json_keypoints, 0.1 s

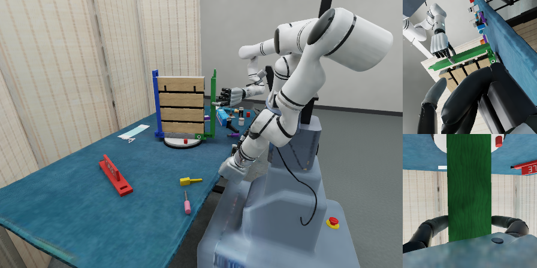R 316 -54 221, 93 25 -26, -25 97 2, 59, tips -4 85 134, -14 134 153, -15 87 76, -34 79 72, -51 80 66. L 155 241 104, 42 -91 5, 36 11 -93, 73, tips 5 78 138, 19 142 151, 21 87 84, 37 78 73, 54 80 67. Camera 1 906 486, 34 -85 -40, -93 -37 -1
{"right": {"points": [204.5, -84.5, 252.5, 326.4, -92.5, 220.5, 306.3, -16.1, 222.2], "thumb": [-4.1, 84.7, 133.9], "index": [-13.9, 134.0, 152.8], "middle": [-15.4, 86.8, 76.4], "ring": [-34.2, 78.7, 72.5], "little": [-51.4, 80.2, 66.2]}, "left": {"points": [105.2, 349.8, 97.5, 172.3, 246.2, 60.7, 138.5, 235.7, 146.9], "thumb": [5.2, 77.5, 138.3], "index": [18.5, 142.1, 151.5], "middle": [21.2, 86.7, 83.7], "ring": [37.0, 77.6, 72.6], "little": [54.4, 80.3, 67.3]}}

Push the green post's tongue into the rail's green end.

{"right": {"points": [206.5, -83.6, 252.2, 322.7, -69.5, 220.9, 314.4, -38.0, 221.6], "thumb": [-4.1, 84.5, 134.1], "index": [-13.9, 133.5, 152.8]}, "left": {"points": [105.3, 349.8, 97.5, 173.1, 246.5, 58.7, 137.8, 235.4, 148.9], "index": [18.6, 142.0, 151.5], "ring": [37.0, 77.7, 72.5]}}
